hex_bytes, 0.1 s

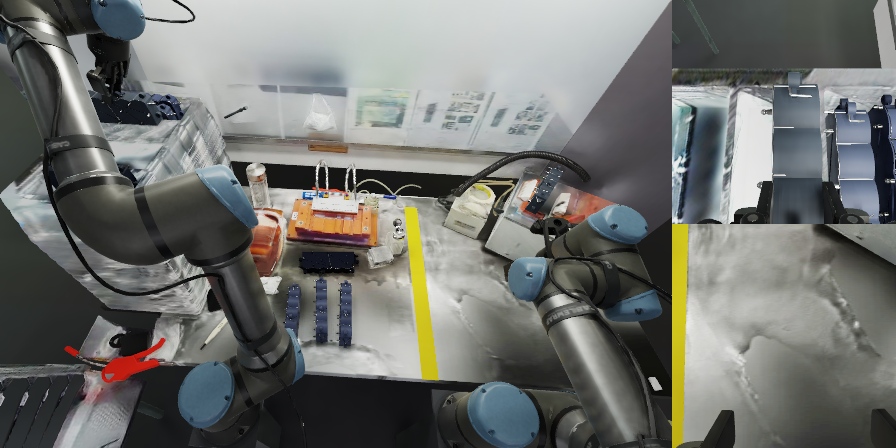R 515 712 408, 1 98 21, 100 0 -6, 88. L -532 403 721, -43 90 3, 6 0 100, 34. Camera 947, 2 77 63, 100 -3 0

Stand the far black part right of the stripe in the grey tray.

8008008008008008000017D8801852800800800FF0
